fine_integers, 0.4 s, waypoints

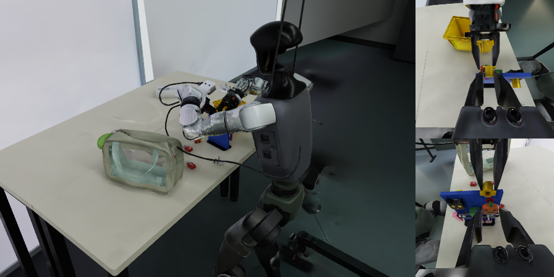R 285 -86 100, 12 88 -46, 99 -15 -4, 27. L 286 -53 135, -13 -74 -66, -99 17 1, 14. Camera -434 949 760, 51 -69 -52, -80 -60 0
28467,-8648,10044,-16973,-14224,-9921,2719,28599,-5276,13540,15464,-18346,6909,1435

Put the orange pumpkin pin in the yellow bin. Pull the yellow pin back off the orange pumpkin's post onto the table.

28334,-9973,10088,-17019,-14166,-9912,1370,28841,-4949,13135,15804,-18257,6808,0
